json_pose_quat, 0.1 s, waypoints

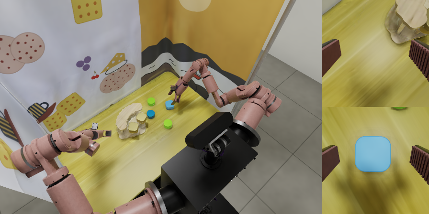R 483 -303 79, 21 37 -90, 88 -47 1, 80. L 484 204 204, 41 -34 -85, -65 -76 0, 80. Camera -143 292 1226, 44 -36 -82, -63 -78 0
{"right": {"position": [0.483, -0.303, 0.079], "rotation": [0.109, -0.837, -0.501, -0.190], "gripper": 0.080}, "left": {"position": [0.484, 0.204, 0.204], "rotation": [0.094, 0.902, -0.332, 0.259], "gripper": 0.080}}

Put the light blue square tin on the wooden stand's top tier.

{"right": {"position": [0.483, -0.298, 0.044], "rotation": [0.111, -0.837, -0.501, -0.191], "gripper": 0.081}, "left": {"position": [0.485, 0.205, 0.204], "rotation": [0.094, 0.903, -0.327, 0.261], "gripper": 0.081}}
